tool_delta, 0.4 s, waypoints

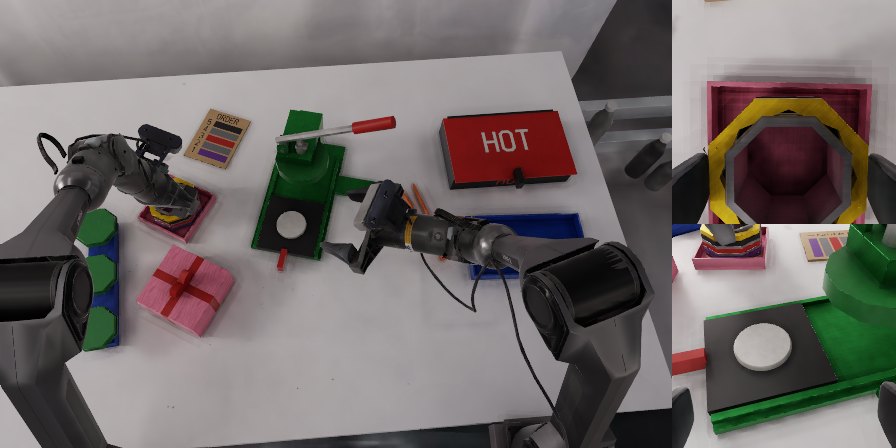R 6 786 373, -81 47 37, 41 0 91, 95. L -289 812 431, 12 96 24, 90 -1 -43, 80. Camera 860, 0 91 42, 100 0 0

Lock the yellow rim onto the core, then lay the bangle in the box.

R500500500501501500501 L500500501500500501513
